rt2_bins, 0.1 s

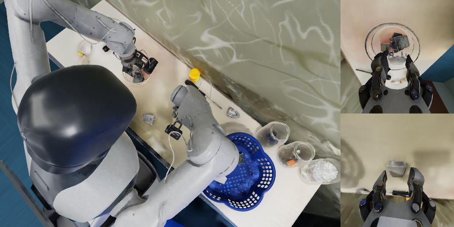R 382 -41 25, 0 -1 -100, -23 97 -1, 58. L 358 273 76, 2 -7 -100, -95 -32 0, 43. Camera 125 -229 1137, 19 21 -96, 73 -68 0

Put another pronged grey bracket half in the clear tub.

0 128 128 126 128 128 128 131 128 128 126 128 128 128 255
